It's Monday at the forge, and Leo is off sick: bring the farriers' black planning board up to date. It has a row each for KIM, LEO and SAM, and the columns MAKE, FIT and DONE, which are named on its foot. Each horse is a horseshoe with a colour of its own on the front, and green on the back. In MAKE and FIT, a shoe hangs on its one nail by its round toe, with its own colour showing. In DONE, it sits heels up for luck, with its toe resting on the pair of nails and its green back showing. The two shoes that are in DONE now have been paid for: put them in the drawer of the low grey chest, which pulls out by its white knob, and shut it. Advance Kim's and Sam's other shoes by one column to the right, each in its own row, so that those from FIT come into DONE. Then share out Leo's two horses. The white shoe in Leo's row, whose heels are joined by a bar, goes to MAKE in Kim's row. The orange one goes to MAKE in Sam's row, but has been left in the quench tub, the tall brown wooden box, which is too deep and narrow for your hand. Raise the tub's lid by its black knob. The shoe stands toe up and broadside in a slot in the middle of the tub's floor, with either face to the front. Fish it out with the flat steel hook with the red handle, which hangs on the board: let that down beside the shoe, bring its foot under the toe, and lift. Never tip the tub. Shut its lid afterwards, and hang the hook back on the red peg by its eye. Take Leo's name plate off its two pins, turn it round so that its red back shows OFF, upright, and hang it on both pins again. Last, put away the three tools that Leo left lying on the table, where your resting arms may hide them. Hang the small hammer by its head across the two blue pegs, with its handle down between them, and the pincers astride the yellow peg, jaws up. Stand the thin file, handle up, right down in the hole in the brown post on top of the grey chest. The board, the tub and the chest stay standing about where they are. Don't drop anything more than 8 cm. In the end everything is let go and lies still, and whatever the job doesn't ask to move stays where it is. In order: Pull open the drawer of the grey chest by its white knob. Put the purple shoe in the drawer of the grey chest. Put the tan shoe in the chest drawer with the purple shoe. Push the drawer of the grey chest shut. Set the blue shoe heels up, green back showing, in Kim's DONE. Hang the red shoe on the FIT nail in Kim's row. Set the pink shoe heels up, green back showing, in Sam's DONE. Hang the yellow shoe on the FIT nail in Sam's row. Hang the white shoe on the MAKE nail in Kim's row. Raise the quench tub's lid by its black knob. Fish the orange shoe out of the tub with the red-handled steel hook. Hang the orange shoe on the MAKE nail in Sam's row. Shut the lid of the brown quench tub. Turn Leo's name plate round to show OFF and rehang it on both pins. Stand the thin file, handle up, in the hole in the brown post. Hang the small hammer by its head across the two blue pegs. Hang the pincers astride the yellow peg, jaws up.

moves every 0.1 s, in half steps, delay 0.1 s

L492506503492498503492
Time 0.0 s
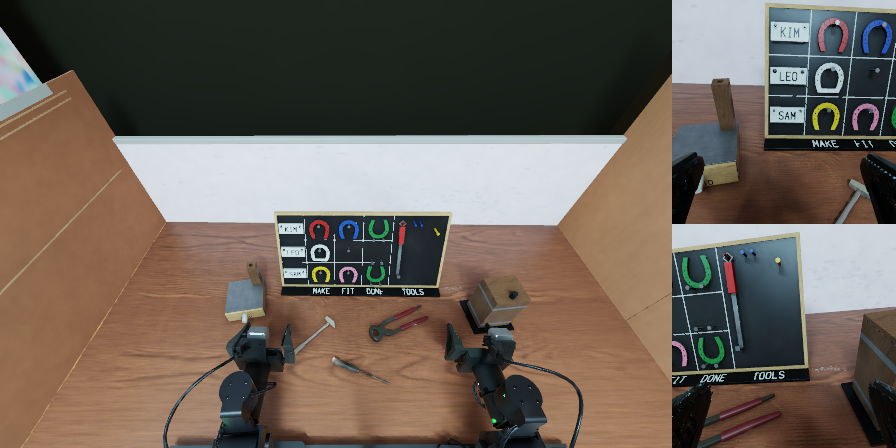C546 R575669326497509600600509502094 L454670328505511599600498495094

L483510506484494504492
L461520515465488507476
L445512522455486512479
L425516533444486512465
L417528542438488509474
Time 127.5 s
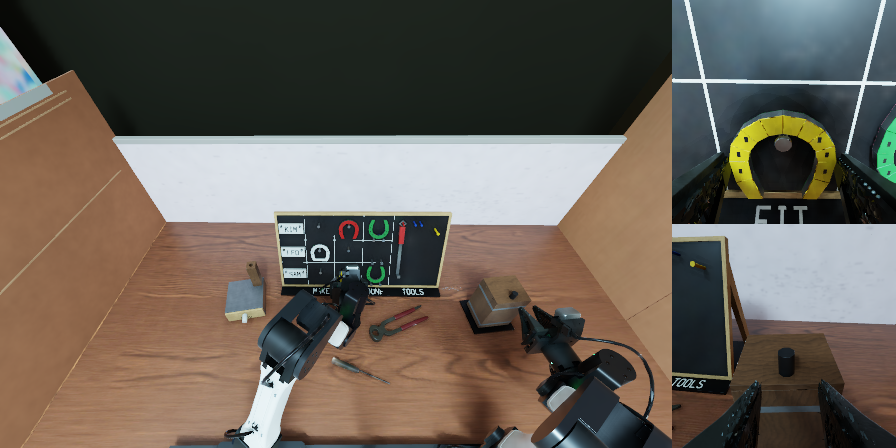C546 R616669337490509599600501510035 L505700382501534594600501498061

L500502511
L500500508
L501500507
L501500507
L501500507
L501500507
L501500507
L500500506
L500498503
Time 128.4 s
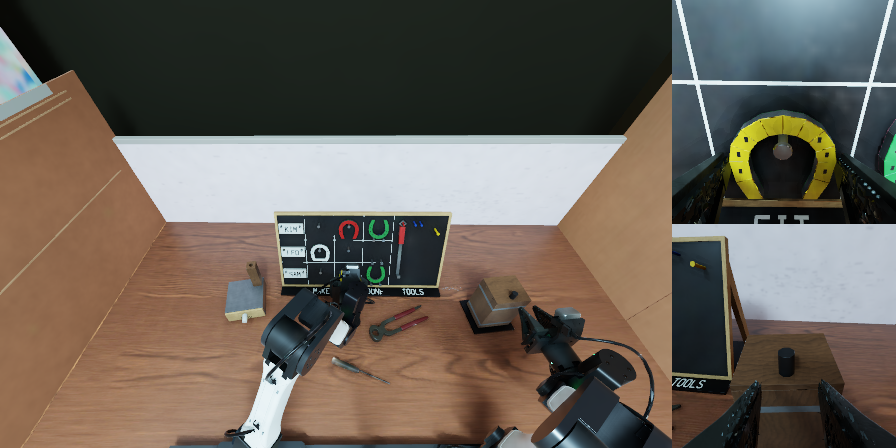C546 R616669337490509599600501510035 L505701384501533594600501498061

hold
hold
L500498503503500500521
L500498503503500500521
L499500501500500500517
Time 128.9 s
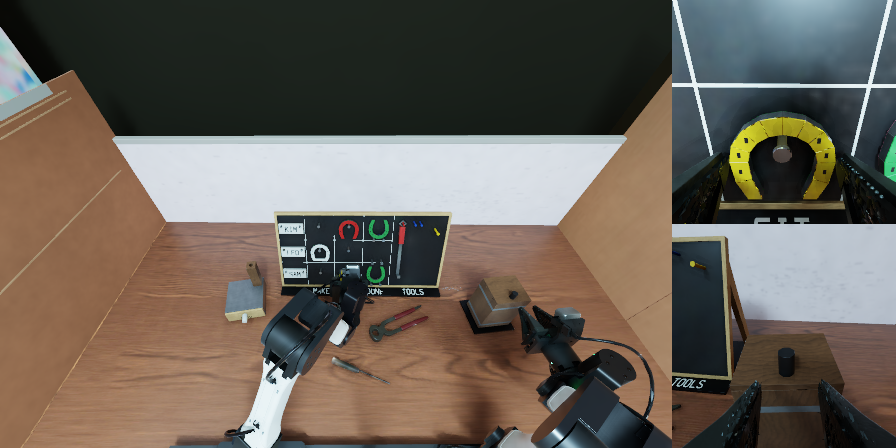C546 R616669337490509599600501510035 L505701384502532595600501498072

L499504499
L499504499
L499504499
L496500473
L491496446496498501500
L481482434
L477452438
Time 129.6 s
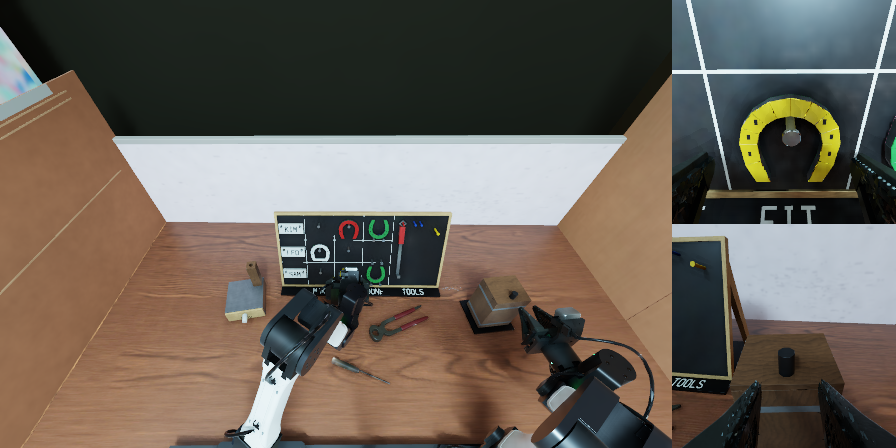C546 R616669337490509599600501510035 L503703381501534594600503498081

L459416465
L436402485501498496500
L416392491
L401392490
L422424499500504497500
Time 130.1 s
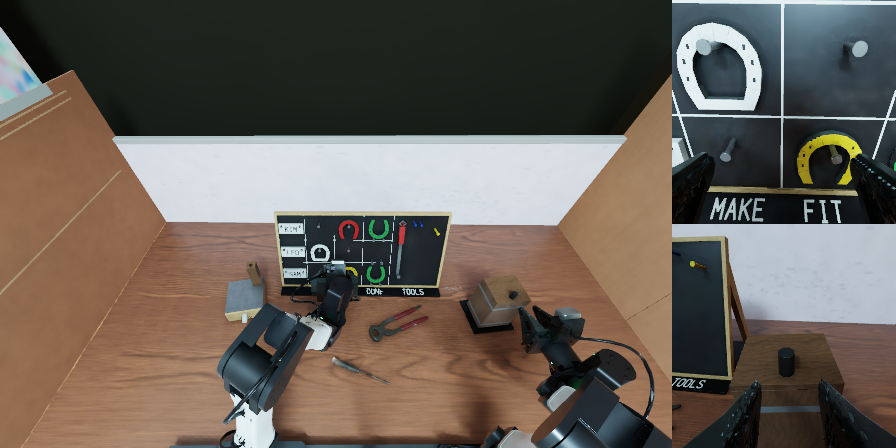C546 R616669337490509599600501510035 L492685378499534594600502501081

L446456515500508497500
L476498521494510500500
L499504527497510500500
L511502520500508500500
L509506508499506501500
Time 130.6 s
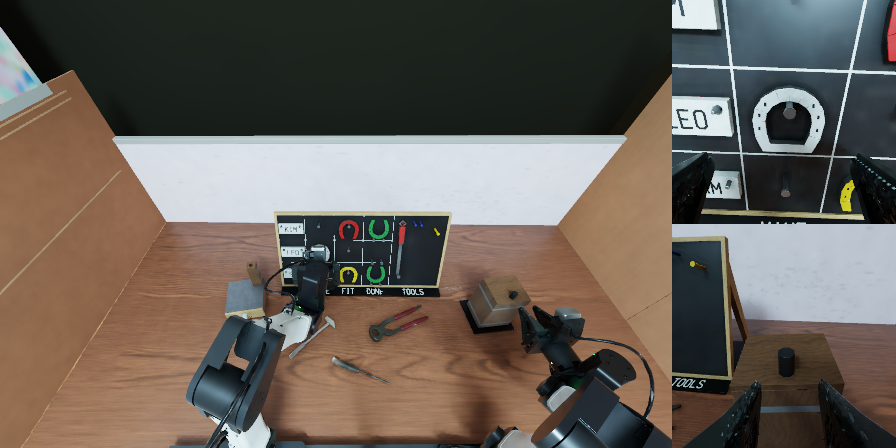C546 R616669337490509599600501510035 L481678382500534594600500500081

L506500503
L503496503
L503496503
L501496501
L501496501
L501496501
L501496501
L501496501
L501496501
L501496501
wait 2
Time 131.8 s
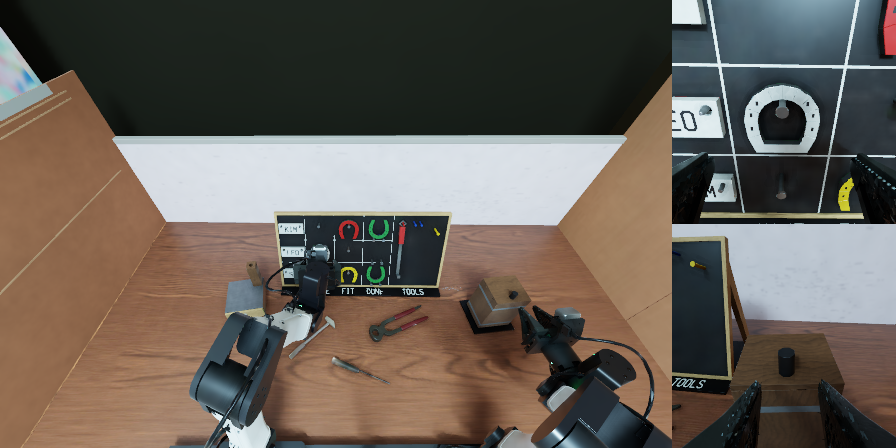C546 R616669337490509599600501510035 L482678383502535594600501498081

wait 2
L500502511
L500506523
L500512534
L500520540
L502518535
L500514528
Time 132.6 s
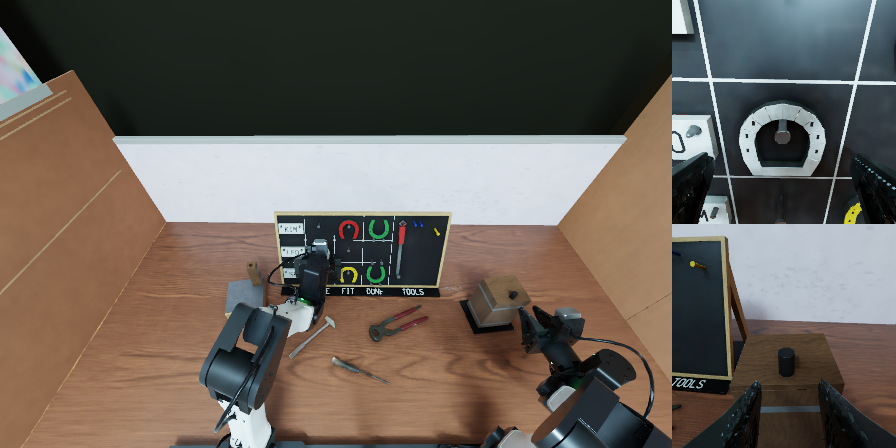C546 R616669337490509599600501510035 L482679389501534594600500498081

L502512521
L502510518
L503510511
L500510506
L501508501
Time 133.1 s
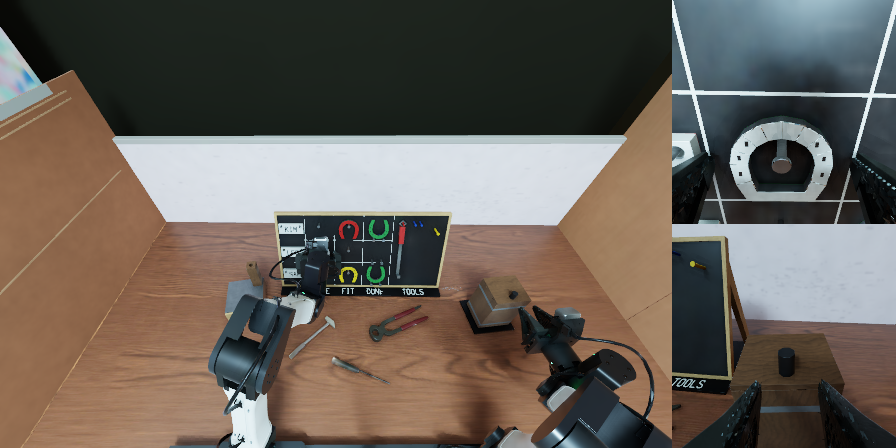C546 R616669337490509599600501510035 L483681393502534594600500498081

L500506500
L500506500
L500506500
L500506500
L500506500
L500506500
L500506500
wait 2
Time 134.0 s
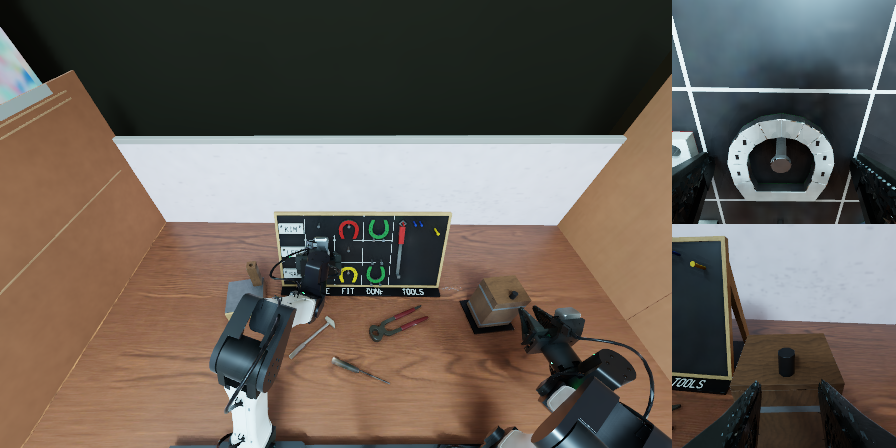C546 R616669337490509599600501510035 L483682393502534594600500498081

hold
hold
L500500500501500499460
L500500500501500499460
L499502499500500500460
L500502497500500500460
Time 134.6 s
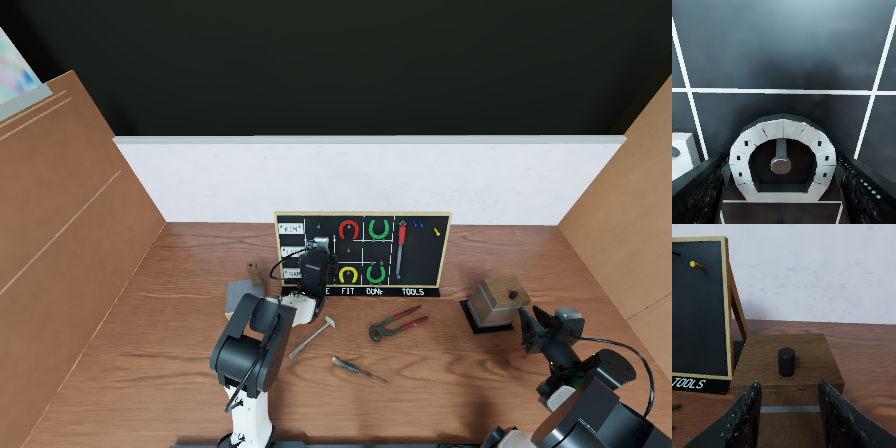C546 R616669337490509599600501510035 L483681393502534594600500498061

L499502499500500500460
L499486496494500497490
L500470494489500494490
L500464492476500493490
L501460490469498492490
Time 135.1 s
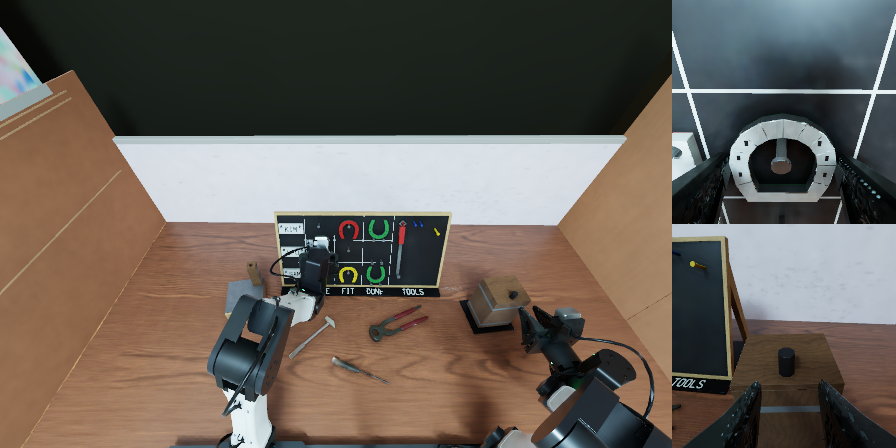C546 R616669337490509599600501510035 L483681393502538592600501498061

L501450490474498492490
L501440493482498490490
L506430489491498492490
L511418486500498492490
L508414474508496491490
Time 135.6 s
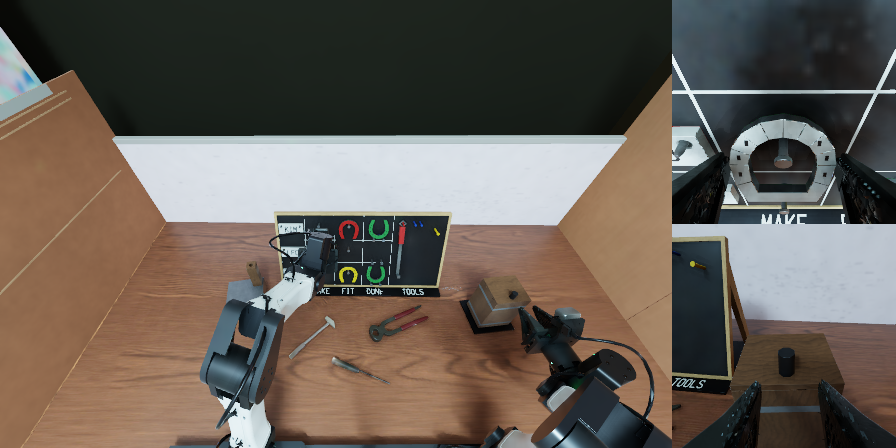C546 R616669337490509599600501510035 L482680391501561579600503497061

L507414462511496491490
L502412463508496494490
L498418467504498496490
L504400487503500497490
L510370504507500496490
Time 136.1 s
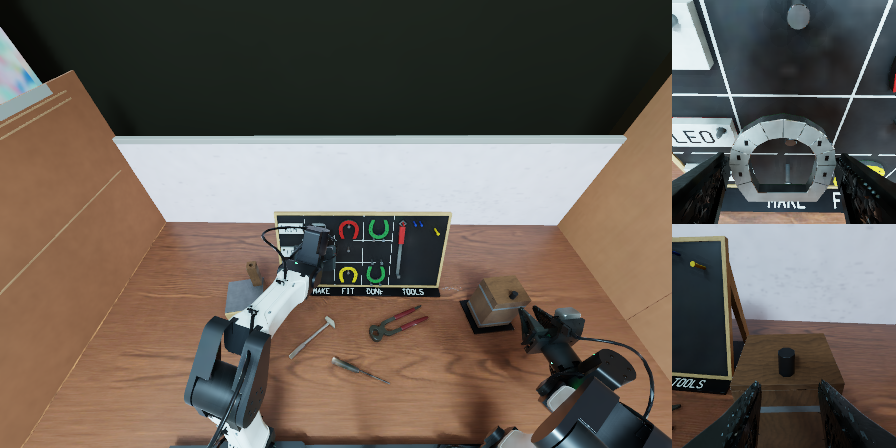C546 R616669337490509599600501510035 L481670385500564577600502498061

L513364521511500494490
L512386528514500494490
L507444530508500497490
L503496528
L499518516
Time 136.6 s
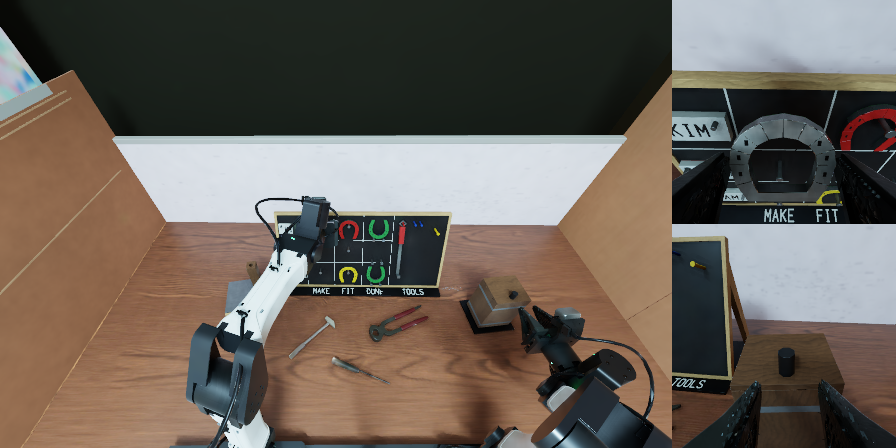C546 R616669337490509599600501510035 L483650391502559581600500498061

L497508506
L499486501
L500482500
L499482499
L499484499
L499484499
L499484499
L499484499
L499484499
L499484499
L499484499
L499484499
L499484499
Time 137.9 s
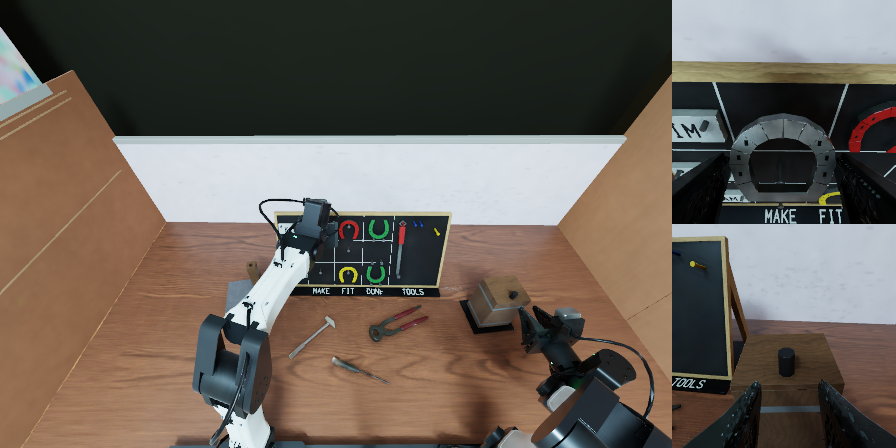C546 R616669337490509599600501510035 L483654392501561579600501498061

L499486499
L499490499
L500490497
L500490497
L500492497
L499492496
L499492496
L500492497
L499492496
L499492496
L499492496
L499500507
L500506517
L500516528
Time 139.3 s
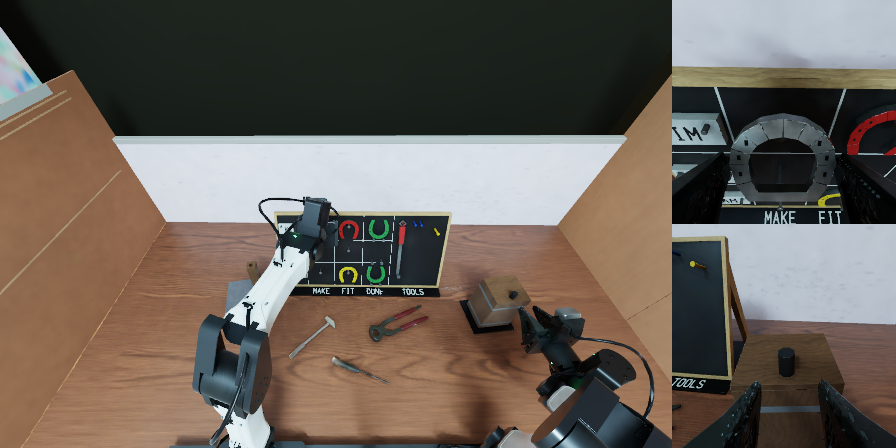C546 R616669337490509599600501510035 L483652393501560580600501498061

L500528537
L499558521494500503490
L497576506490502504490
L499574496492502503490
L497578489489502503490
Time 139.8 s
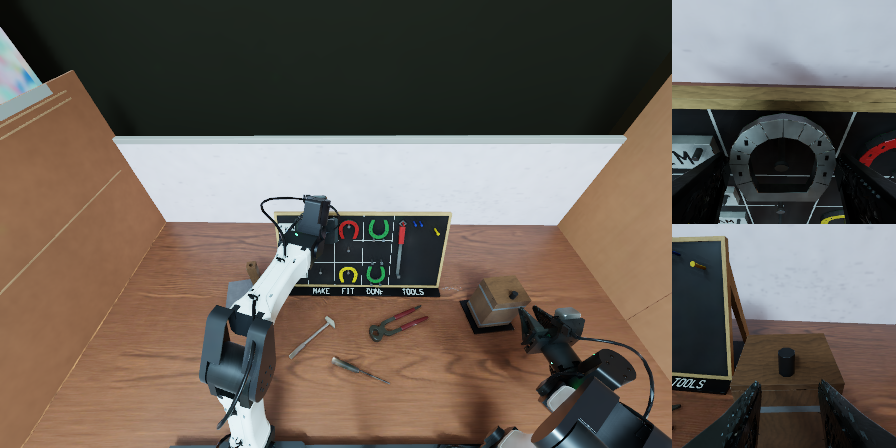C546 R616669337490509599600501510035 L483655398501558581600500498061

L499550496493500501490
L501520501497500500490
L500516503
L500518503
L501518501
L500518503
L500518503
L500518503
L500518503
L500518503
L501516501
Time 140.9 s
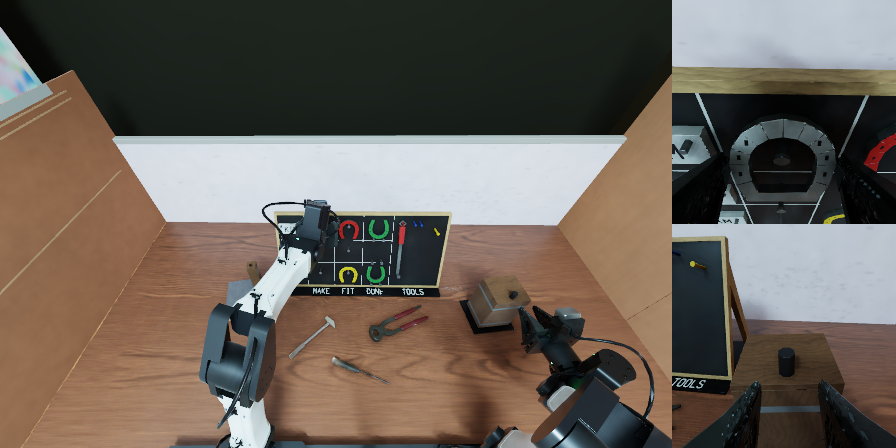C546 R616669337490509599600501510035 L483658397501559581600500498061

L500512500
L501508499
L501506499
L500506500
L501508499
L501506499
L499508499
L500508497
L500508497
L500508497
L500508497
L500508497
L500508497
L500508497
L500508497
L500508497
L500512497
L500514494496500501490
L500512494
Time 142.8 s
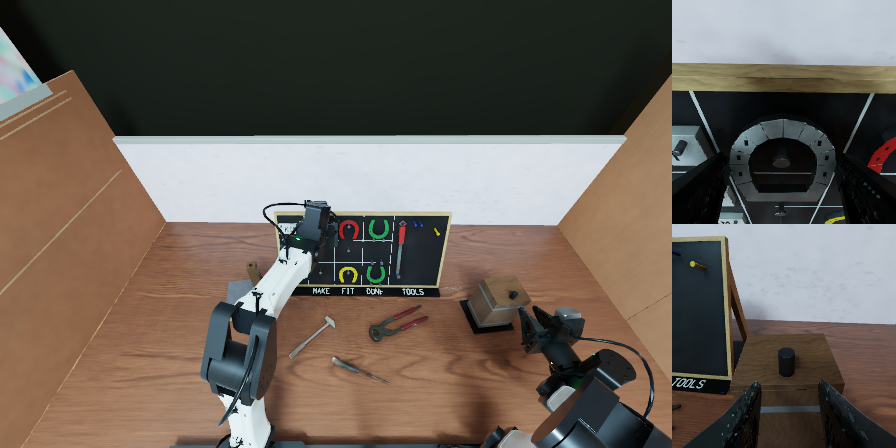C546 R616669337490509599600501510035 L483659398502559581600500498061

L500508497
R499502513 L503494494507500501490
R496504527 L506480491516500501490
R496506544499498501500 L504482493524500501490
R502506552 L504480493531500503490
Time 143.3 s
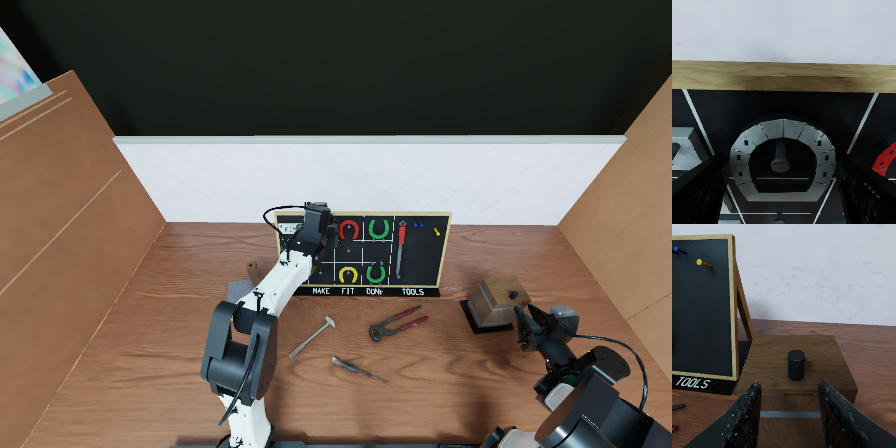C546 R614670339487509599599501513035 L483661399502555584600499498061

R510496552 L499496496531498505490
R515494545503506497500 L494512500527496507490
R517492537503508497500 L493510499520496505490
R516492532503506497500 L491508497514496506490
R516490524501506499500 L497508497506498506490
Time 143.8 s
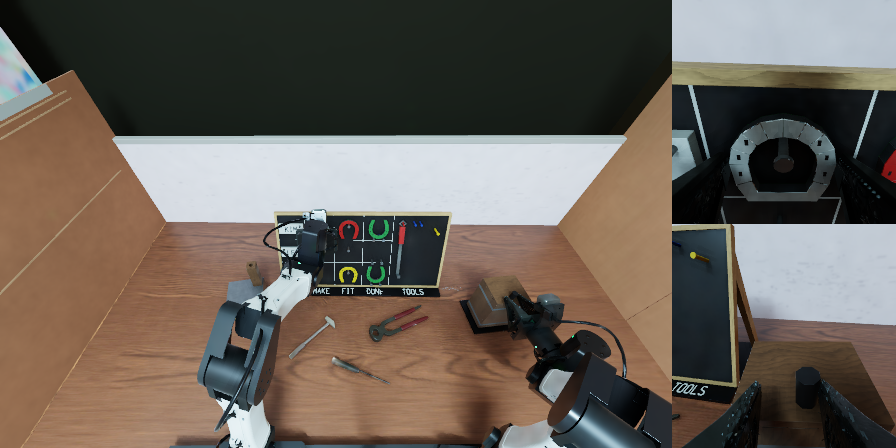C546 R612672347485510598599501515035 L483661400503536593600498498061

R516488515503506500500 L501508496
R516486510504506499500 L504506496499500504521
R513488510 L504506496499500504521
R513490510 L504506496499500504517
R511492508 L504508496
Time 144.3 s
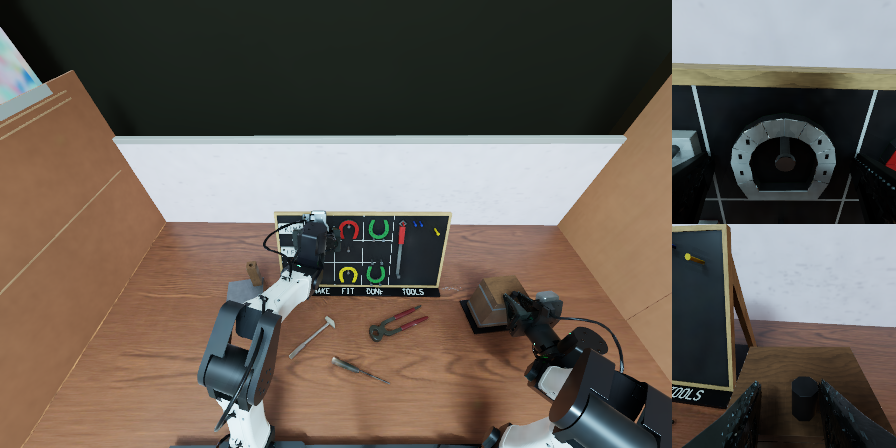C546 R613672348486510599599501514035 L482661400503534594600499497081

R511490508 L504508496
R511490508 L504508496
R511490508 L505494474
R511490508 L508478455500498503500
R511490508 L498468436501500501500
R513490507 L495454425506502500500
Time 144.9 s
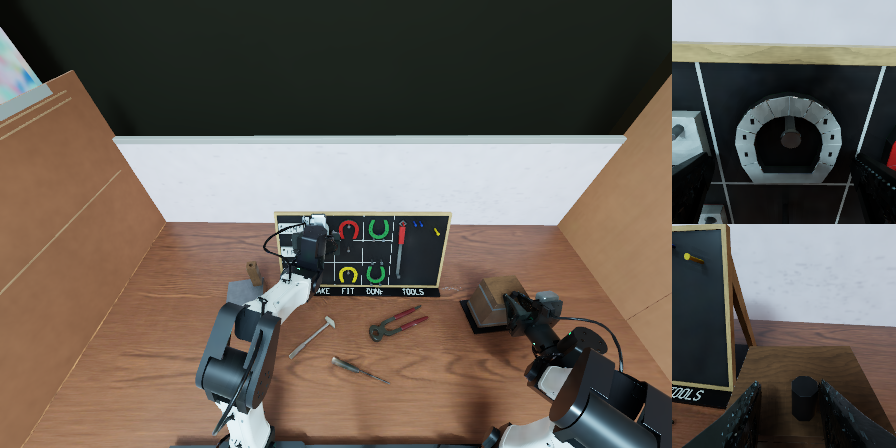C546 R613672348486510599599501514035 L482663397502536593600500498081

R511490508 L492464405508514497500
R510490507 L495484388508524497500
R509490506 L500500371510536498500
R509490506 L506504363511542497500
R509490506 L506514363513542498500
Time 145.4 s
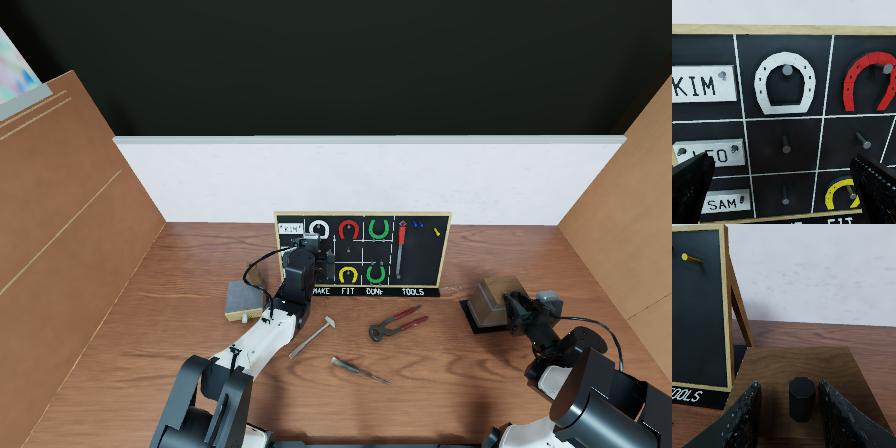C546 R613672349487510599599502513035 L479660375512531594599498487081

R509490506 L509522366513544498500
R509490506 L513530384510540501500
R507492504 L515530402510536501500
R506496503 L518522431507528501500
L515518448504522501500
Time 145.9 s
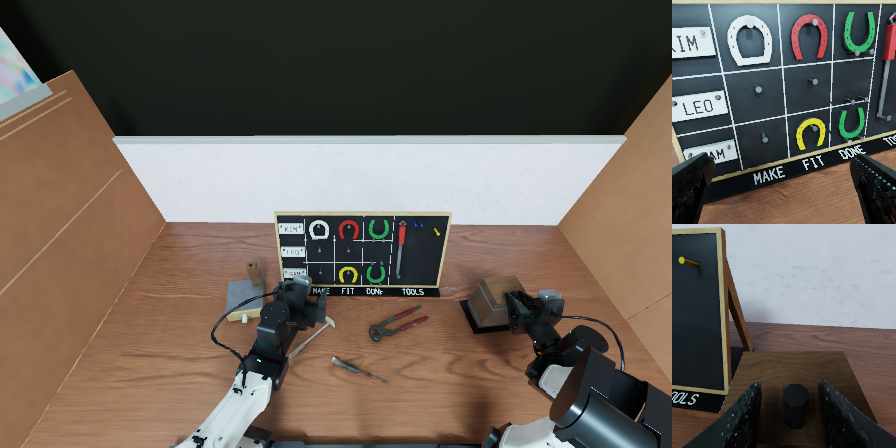C546 R614671349487509599599501513035 L479665351533523591594499466081

L511508469504514501500
L507502484503510500500
L504498493503506500500
L503498494
L503500494
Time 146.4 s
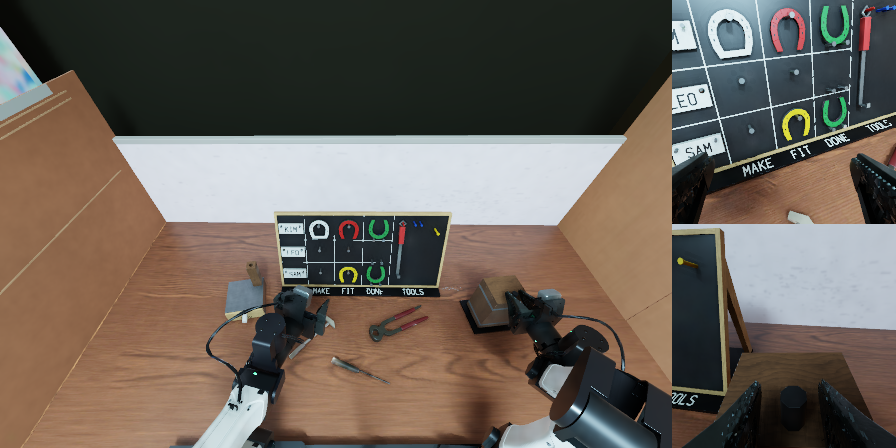C546 R614671349488509599599501512035 L480667346540521589592499460081

L500502494
L500502494
L500502494
L501500496
L501500496
L501500496
L501500496
L501500496
L501500496
L501500496
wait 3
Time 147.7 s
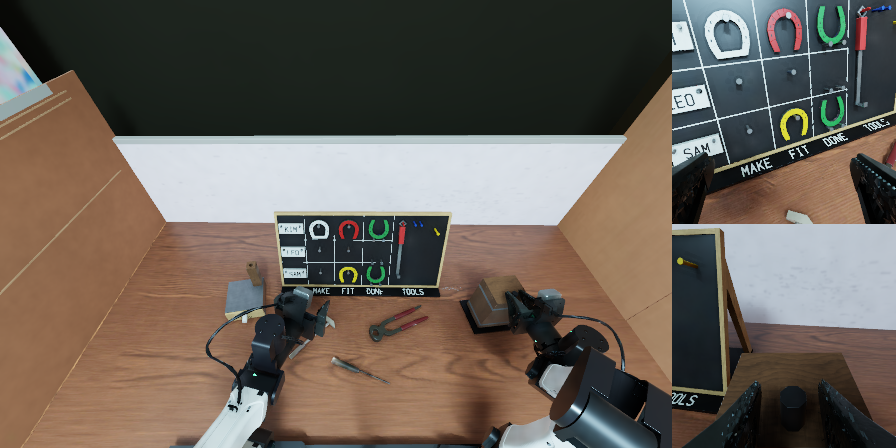C546 R614671349488509599599501512035 L481667346541521589591500459081

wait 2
R500500500500500500495
R500500500500500500495
R500500500500500500495
R500500500500500500495
R500500500500500500495
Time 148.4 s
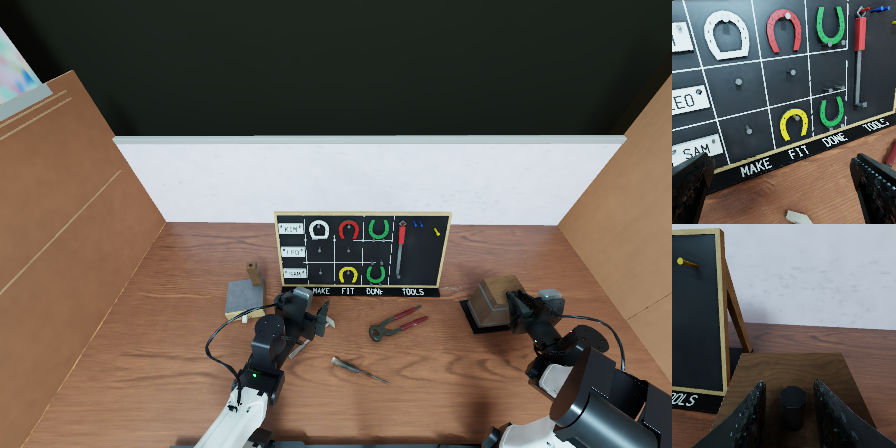C546 R614671349488509599599501512029 L481667346541521589591500458081

R500500500500500500495
R500500500500500500495
R500500500500500500495
R500500500500500500495
R500500500500500500495
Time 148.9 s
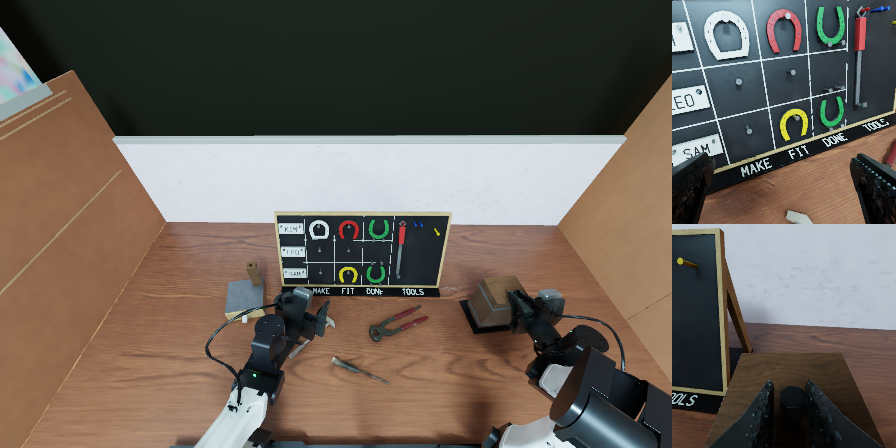C546 R614671349488509599599501512020 L481667346541521589591500458081

R500500500500500500495
R500500500500500500495
R497500500500498500495
R497500500500498500495
R497500500500498500495
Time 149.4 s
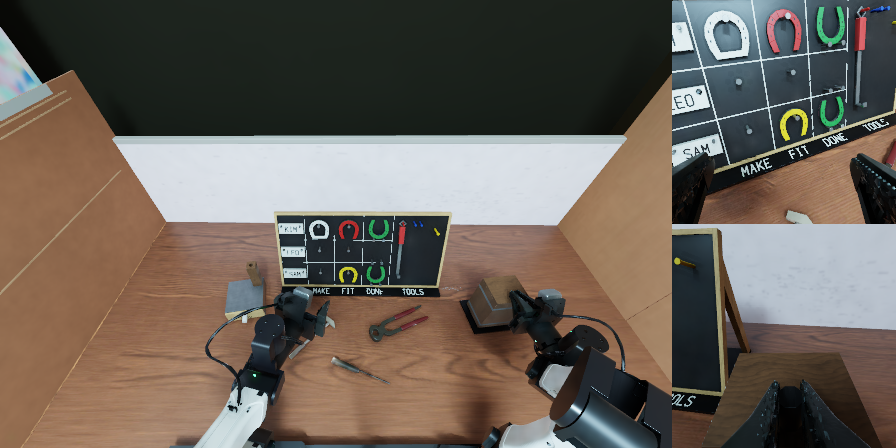C546 R614671349488509599599501512014 L481667346541521589591500458081

R499500499500500500495
R500494503490500499508
R500488506482500499500
R497478509474502495500
R497474511470502490500
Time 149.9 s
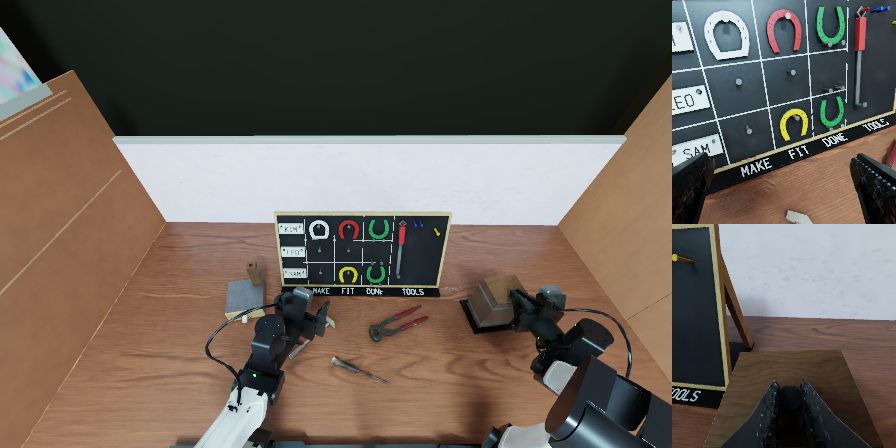C546 R615671350487515598599503512014 L481667346541521589591500458081

R497470517466502486500
R497468520466502483500
R499468524463500481500
R499468527460500481500
R497468534457498481500
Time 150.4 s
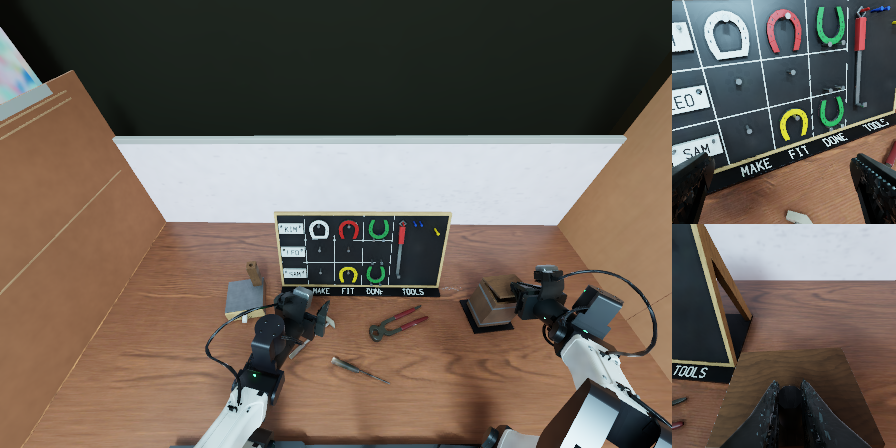C546 R614667353488543590599507510015 L481667346541521589591500458081

R498468537455496481500
R496472544450496482500
R496474550449494481500
R496480552448494482500
R495484554446494484500
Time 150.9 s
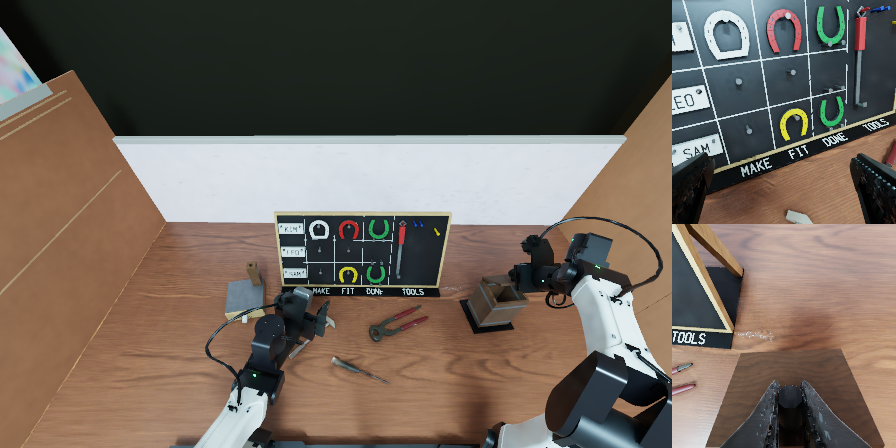C546 R614663358491577564600505508015 L481667346541521589591500458081

R495490554452494486500
R495496551457494486500
R495500545470496490500
R495502542480498492500
R497502528490500496500
